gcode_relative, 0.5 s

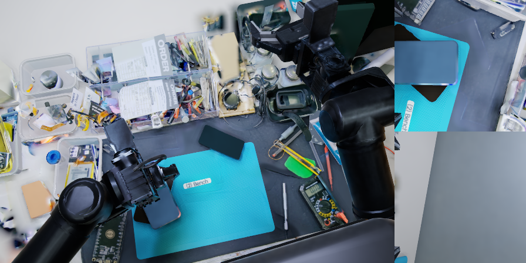R 564 -220 248, 94 16 -29, 17 -99 -1, 107. L 291 137 84, 3 -1 -100, 19 -98 1, 107. Camera 176 54 890, 26 -7 -96, -26 -96 0

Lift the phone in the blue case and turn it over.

T2 G91 G1 X-7.5 Y-2.1 Z-13.9 A-0.2 B1.6 C1.3 S106.6
